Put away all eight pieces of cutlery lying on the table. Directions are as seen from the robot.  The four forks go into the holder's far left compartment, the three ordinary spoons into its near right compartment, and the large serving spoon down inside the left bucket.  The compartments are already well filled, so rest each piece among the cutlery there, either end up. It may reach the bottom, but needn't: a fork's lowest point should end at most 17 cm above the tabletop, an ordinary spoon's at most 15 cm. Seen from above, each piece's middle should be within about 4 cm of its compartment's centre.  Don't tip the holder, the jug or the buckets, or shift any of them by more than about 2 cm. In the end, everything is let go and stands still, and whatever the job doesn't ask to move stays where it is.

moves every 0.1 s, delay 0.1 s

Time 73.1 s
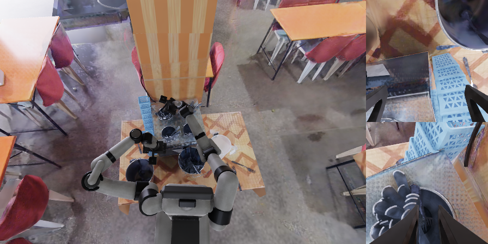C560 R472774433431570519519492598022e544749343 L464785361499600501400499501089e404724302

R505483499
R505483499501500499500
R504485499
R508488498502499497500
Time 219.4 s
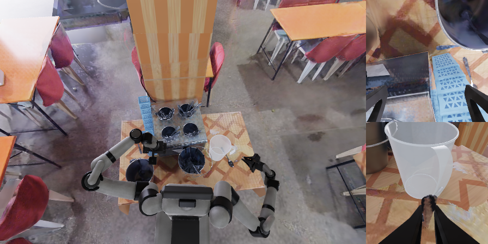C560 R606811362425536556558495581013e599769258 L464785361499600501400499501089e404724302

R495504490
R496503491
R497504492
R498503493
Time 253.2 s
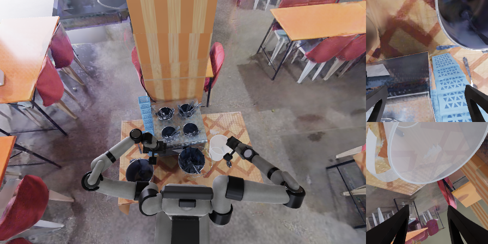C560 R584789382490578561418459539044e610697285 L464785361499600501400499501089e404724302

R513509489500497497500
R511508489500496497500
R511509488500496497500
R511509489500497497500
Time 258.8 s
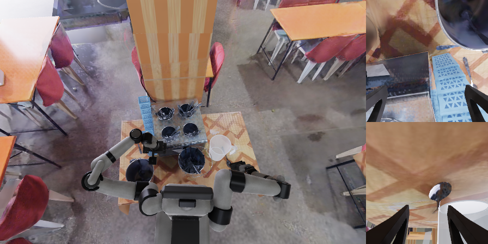C560 R597840360487585551403500475044e613723296 L464785361499600501400499501089e404724302

R497502500
hold
hold
hold
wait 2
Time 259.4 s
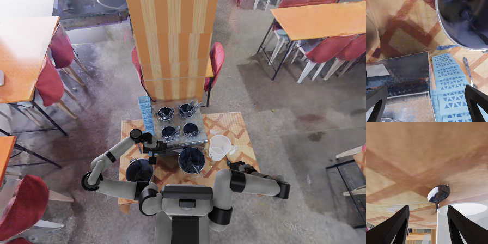C560 R597841360487585551403500475044e613723296 L464785361499600501400499501089e404724302

hold
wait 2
R496502503501500497500
R491504507502500494500
R489503506501500495500
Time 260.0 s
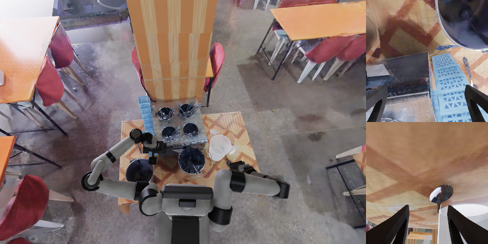C560 R597841361490585552403504476044e613724296 L464785361499600501400499501089e404724302

R486504504501500496500
R490504505501500494500
R490503505501500495500
R493505503
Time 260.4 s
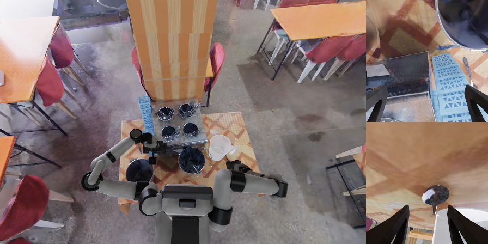C560 R593843364497584554404512477044e612726298 L464785361499600501400499501089e404724302

R499509500
R502510499
R501510497
R499506500
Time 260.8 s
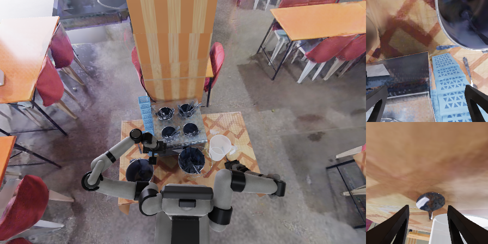C560 R592846364498584554404513476044e611729299 L464785361499600501400499501089e404724302

R500505500
R500503499499500501460e497499505
R500501499499499501460e497498505
R498499500499499501468
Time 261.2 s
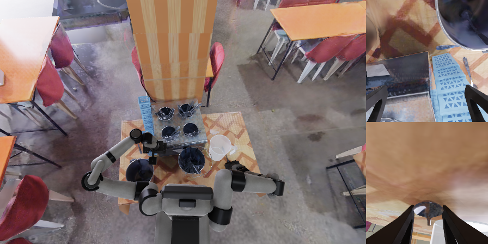C560 R592848364498584554404513476032e611730300 L464785361499600501400499501089e404724302

R499499500500500500469
R499499501500500500469
R502494499
R505489499
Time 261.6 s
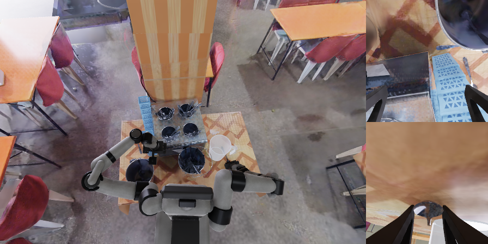C560 R592848364498584554404513476032e611729300 L464785361499600501400499501089e404724302

R507487497
R513487495
R513489492
R512488492
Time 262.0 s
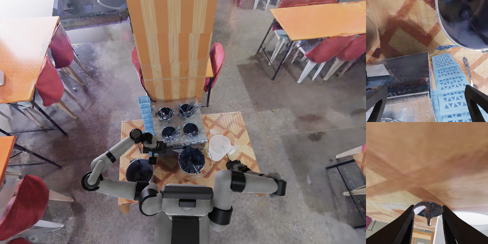C560 R594844364498584554404513475032e611726299 L464785361499600501400499501089e404724302

R511488493
R507492496
R504496498
R499498499
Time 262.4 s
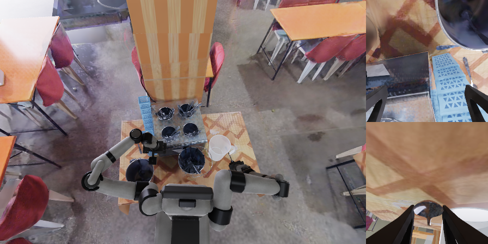C560 R598841362498584554404514475032e612722297 L464785361499600501400499501089e404724302

R499498499
R499499499
hold
hold
R500498499
R500498499
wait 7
R502495500499504501490
R506490502499507502490
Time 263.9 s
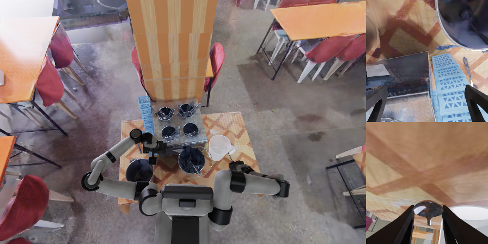C560 R597840361497584554404512476032e612722297 L464785361499600501400499501089e404724302

R508486504500509501490
R510486503500509500490
R508488504500507500490
R508488503499507500490
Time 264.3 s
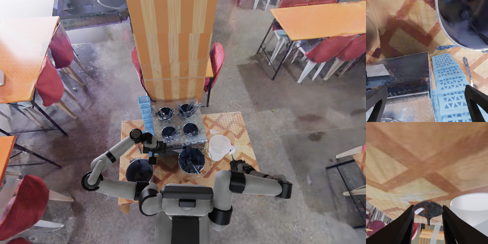C560 R599835362500585553401509487032e612718295 L464785361499600501400499501089e404724302

R508487503499509500490
R508485505500509501490
R509485505500509501490
R509487503500508500490
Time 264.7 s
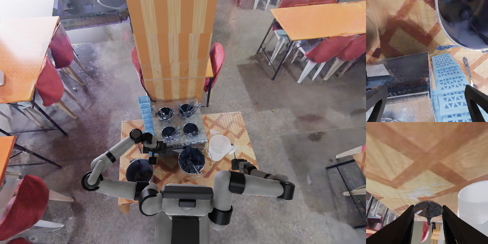C560 R601831362504586552400506498032e613714294 L464785361499600501400499501089e404724302

R507486504500508500490
R506485504499508501490
R507484505500508501490
R508483506500508501490
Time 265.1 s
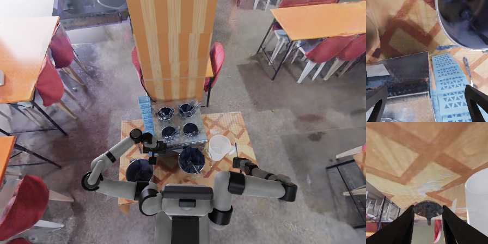C560 R603825363508586550400503509032e613710292 L464785361499600501400499501089e404724302

R507486504500508501490
R505485505500508501490
R503485504500508501490
R503483505500508501490
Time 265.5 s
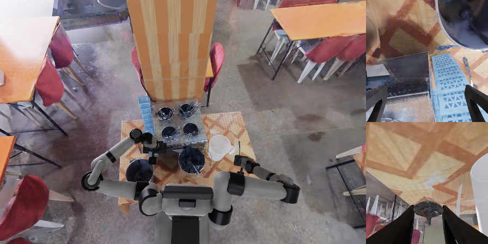C560 R604820364510587549402500520032e612707290 L464785361499600501400499501089e404724302

R504483505500508501490
R505484505500508501490
R503485505500508501490
R501485505500507502490
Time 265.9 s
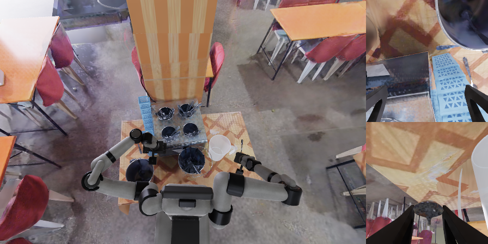C560 R605814365513587547405497531032e612703288 L464785361499600501400499501089e404724302

R499484505500507502490
R501484505500508502490
R500484505499507502490
R501490504499504501490
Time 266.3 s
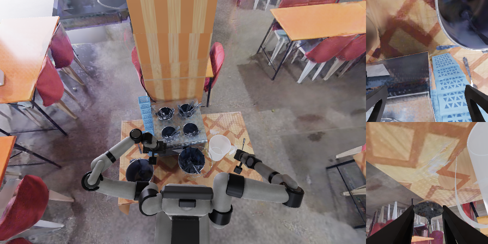C560 R604808367514588545409493541032e611700286 L464785361499600501400499501089e404724302

R499490505500504501490
R497489504500506502490
R495486506500507503490
R497485507500506503490
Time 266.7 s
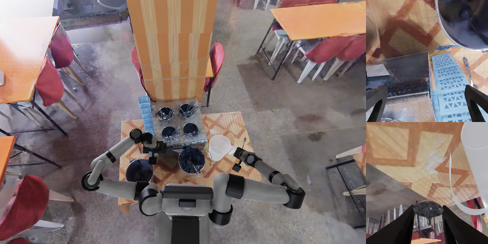C560 R602804368513589543413490547032e611699285 L464785361499600501400499501089e404724302

R497485506500506503490
R497488505500505502490
R495489505500505502490
R494489506499505502490
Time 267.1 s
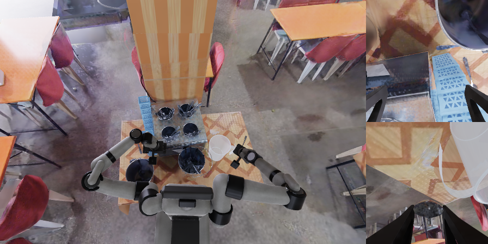C560 R600800370512590542417486554032e611697284 L464785361499600501400499501089e404724302

R493488507499505503490
R493487508500505503490
R491488507500505503490
R490488507500505503490
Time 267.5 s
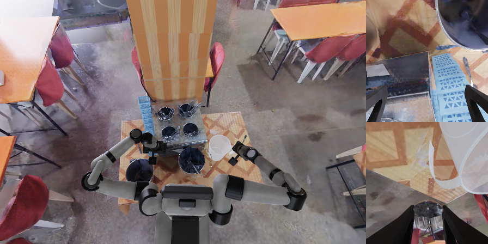C560 R597795371511591540422482560032e610696284 L464785361499600501400499501089e404724302

R494490507500504502490
R493491507500503502490
R492491506499503503490
R488490508499503504490
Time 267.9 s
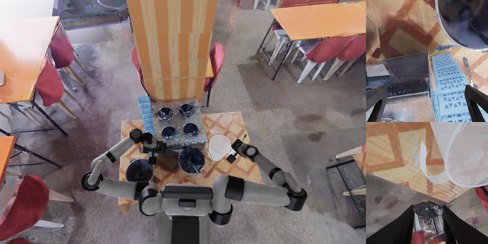C560 R594792373509592539427480565032e610695283 L464785361499600501400499501089e404724302

R488490508500503504490
R488490507499504504490
R488490507499504503490
R489489509500503503490
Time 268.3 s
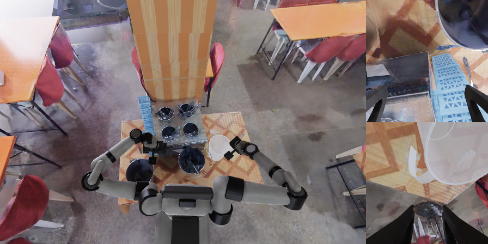C560 R590788375506593538432476569032e610695284 L464785361499600501400499501089e404724302

R491493506500502502490
R492493506499502502490
R489492506499503503490
R487490508500503504490
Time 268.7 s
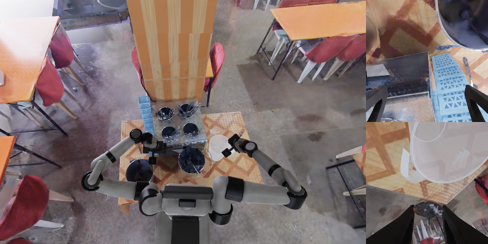C560 R587785377503593537436474572032e610695285 L464785361499600501400499501089e404724302

R487491507499503504490
R488491507499503503490
R488490508499502503490
R487491507499502504490
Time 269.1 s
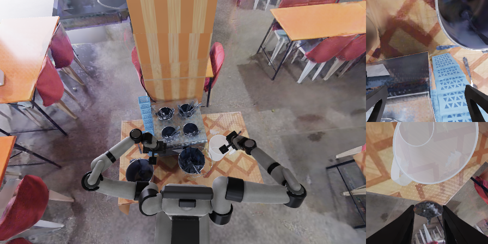C560 R582782379499593536441471575032e610695286 L464785361499600501400499501089e404724302

R488491507499502504490
R489492506499503503490
R489491506499503503490
R488491506498502503490
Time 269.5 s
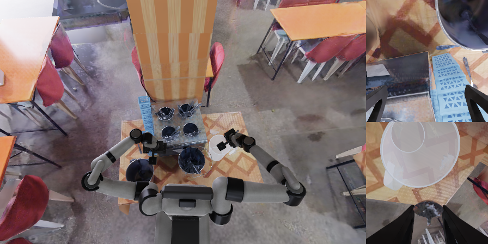C560 R578779382495594535446468578032e610695288 L464785361499600501400499501089e404724302

R487491506498502504490
R487491507499502504490
R488491507499503503490
R488491507498503503490
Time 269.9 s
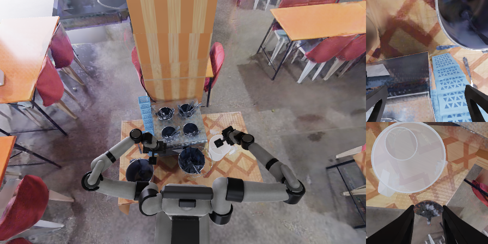C560 R573775383490594533450467580032e610695289 L464785361499600501400499501089e404724302

R487491507499502504490
R491494504
R493495504499501502490
R490492505498502503490
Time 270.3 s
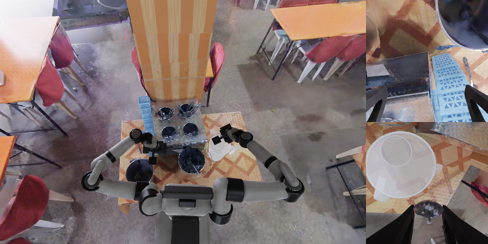C560 R569773385487594532454466582032e610696291 L464785361499600501400499501089e404724302

R487490507498502504490
R488491507498502504490
R489492506498503503490
R489492505498503503490
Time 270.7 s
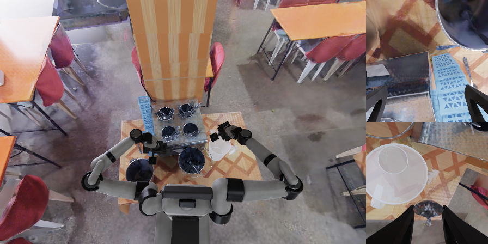C560 R564769387482594530459465584032e609696293 L464785361499600501400499501089e404724302

R487491505498502504490
R487491506498501504490
R493494505
R493494504499502502490
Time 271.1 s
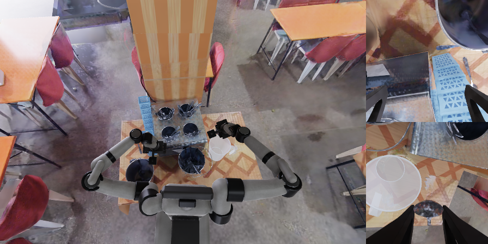C560 R559766389478593529463465586032e609696296 L464785361499600501400499501089e404724302

R490493504498502503490
R487491505498502504490e501506508
R487491506498502504490
R487495503497502504490
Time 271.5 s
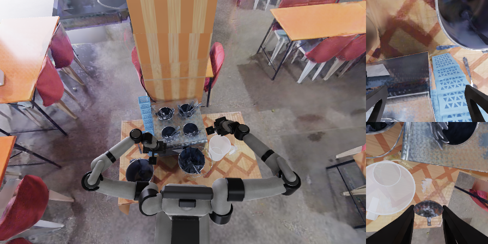C560 R556762391475592529467463587032e609697298 L464785361499600501400499501089e404724302

R486498500496501504490
R486495503497501504490
R487492505497502504490
R493496503498501503490
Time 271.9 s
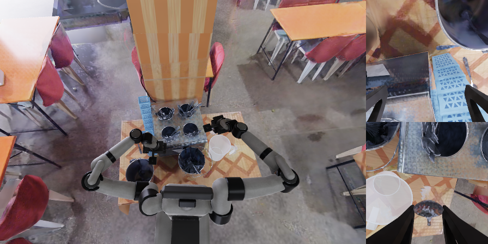C560 R550760392470592526471465589032e609698300 L464785361499600501400499501089e404724302

R492495503498501503490
R490493504498502503490
R487491505498502504490
R485491504497501504490
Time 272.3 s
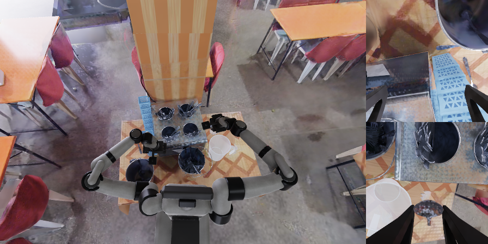C560 R547758393466591524475466591032e608699303 L464785361499600501400499501089e404724302

R488491505497501504490
R487491505497501504490
R487491504497502504490
R488492504498502504490
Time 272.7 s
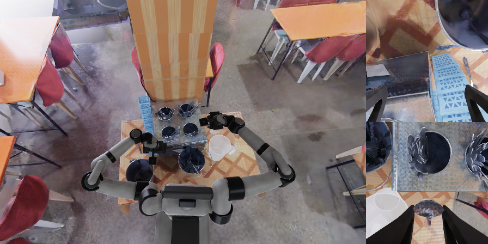C560 R542755394461589522479468593032e607700306 L464785361499600501400499501089e404724302

R487492503498501504490
R487492504497501504490
R486491505497502505490
R486491504497502505490
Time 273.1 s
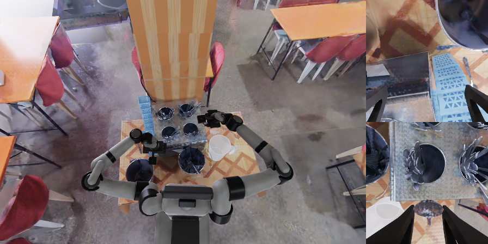C560 R537752396456588520483470594032e606701308 L464785361499600501400499501089e404724302

R486491504497501504490
R486491505497501504490
R485491504497501505490
R489493502498501504490
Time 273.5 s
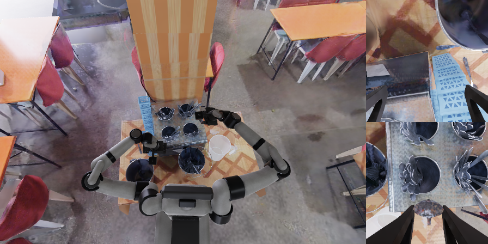C560 R532749397451585518487473595032e605702312 L464785361499600501400499501089e404724302

R490494503497501503490
R489494504497502504490
R485492504497501505490
R484492503496501505490
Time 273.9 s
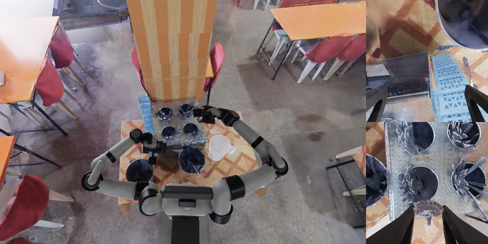C560 R528747398447583515491476597032e603703315 L464785361499600501400499501089e404724302

R485492504496502505490
R485492504497502505490
R487492504497501505490
R486494505497501505490
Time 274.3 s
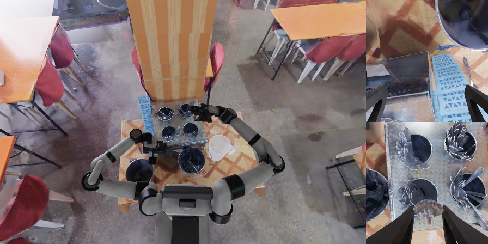C560 R523744399441580513494480598032e601704318 L464785361499600501400499501089e404724302

R485496505496502505490
R483497503495501506490
R483496504495501506490e493513512
R485498505495502506490e493514512
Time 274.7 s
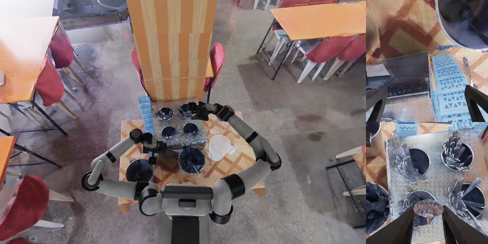C560 R517741401436576510498485599032e599706322 L464785361499600501400499501089e404724302

R486501503495502505490
R489507502496501504505
R492511504497501504500
R493515504497501504500
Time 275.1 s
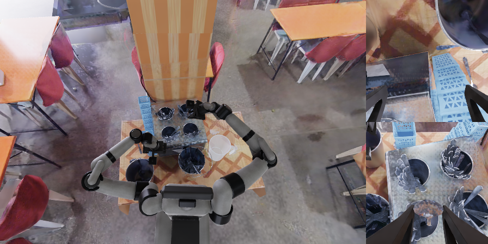C560 R513742402432573508501490599032e597710325 L464785361499600501400499501089e404724302

R494516504497501503500
R492514503497500503500
R492514504497500503500
R494514503498501503500
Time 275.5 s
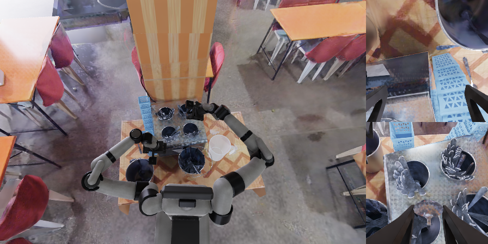C560 R511747404429570506502493600032e596713327 L464785361499600501400499501089e404724302

R497515502
R499516501
R500517501
R501518502
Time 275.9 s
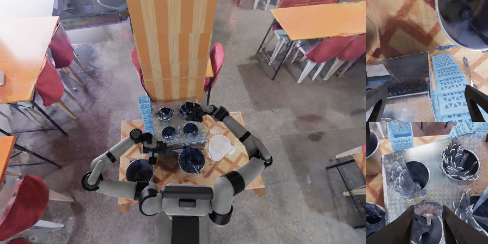C560 R510752404428569506503495600032e596717327 L464785361499600501400499501089e404724302

R502518502
R502518502
R502518502
R502518502
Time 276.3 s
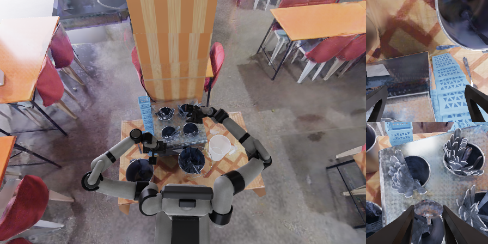C560 R511758404428569506503495600032e596719327 L464785361499600501400499501089e404724302

R500512501
R500512501
R501514503
R501518502
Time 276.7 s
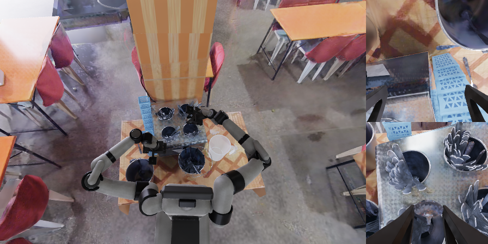C560 R511762405428569506503495600032e596721327 L464785361499600501400499501089e404724302

R501519501
R500517501
R500517502
R501518502
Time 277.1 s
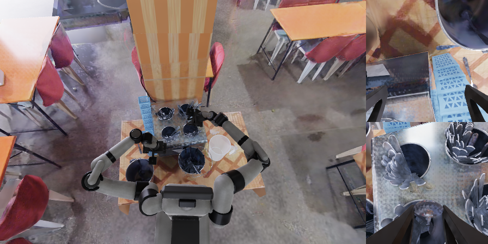C560 R512768405428569506503495600032e596724327 L464785361499600501400499501089e404724302

R501518502
R500513501
R499512501
R499511501
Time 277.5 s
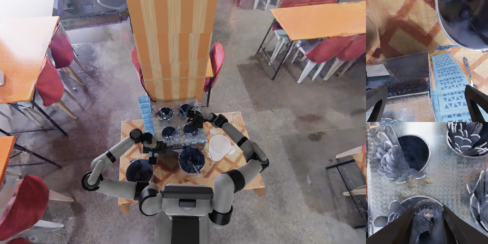C560 R513774405428569506504495600032e596727327 L464785361499600501400499501089e404724302

R500513501
R500513501
R500512501
R500511501
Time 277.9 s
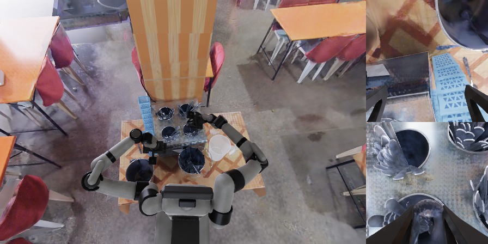C560 R513777406428569506504495600032e596728327 L464785361499600501400499501089e404724302

R500510501
R499509501
R499509500
R499508500
